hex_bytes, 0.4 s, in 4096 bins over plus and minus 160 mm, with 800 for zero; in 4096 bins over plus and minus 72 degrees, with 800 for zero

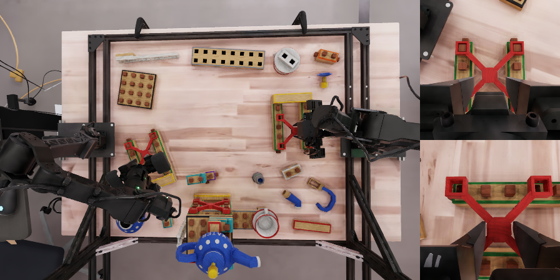R 245 789 31, -50 87 -4, -5 2 100, 30. L -264 754 -60, -17 87 45, 93 0 36, 41. Camera 850, -5 100 0, 100 5 0

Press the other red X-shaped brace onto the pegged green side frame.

7F480F82A7F17F180AD5E8008008008008008007A4
